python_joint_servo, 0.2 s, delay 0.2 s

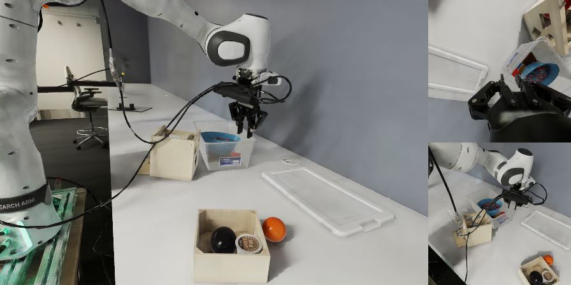R joints 0 12 -7 -108 16 125 -37, 631 -29 154, 10 19 -98, -39 91 14, 36. Camera 225 -662 366, 40 86 -32, 91 -41 3
arm.servo_j([0.006, 0.210, -0.123, -1.887, 0.273, 2.175, -0.646])
arm.gripper.move(0.036)

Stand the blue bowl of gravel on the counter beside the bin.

arm.servo_j([0.045, 0.183, -0.121, -1.907, 0.375, 2.122, -0.294])
